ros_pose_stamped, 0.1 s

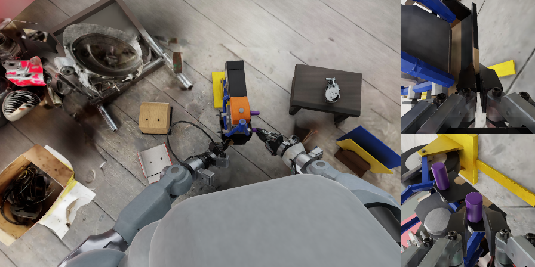R 321 -246 141, 75 40 -52, -60 10 -79, 17. L 309 -130 120, 41 -75 -52, -69 11 -71, 4. Camera 102 32 1203, 24 -5 -97, -22 -98 0
right_pose: {position: {x: 0.3212, y: -0.2464, z: 0.1408}, orientation: {x: -0.649, y: 0.582, z: -0.166, w: 0.460}}
right_gripper: {position: 0.0173}
left_pose: {position: {x: 0.3086, y: -0.1297, z: 0.1204}, orientation: {x: 0.453, y: -0.745, z: 0.489, w: 0.020}}
left_gripper: {position: 0.0040}

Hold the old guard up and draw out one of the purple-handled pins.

right_pose: {position: {x: 0.3201, y: -0.2492, z: 0.1406}, orientation: {x: -0.649, y: 0.582, z: -0.166, w: 0.460}}
right_gripper: {position: 0.0000}
left_pose: {position: {x: 0.3077, y: -0.1296, z: 0.1198}, orientation: {x: 0.452, y: -0.746, z: 0.489, w: 0.021}}
left_gripper: {position: 0.0000}
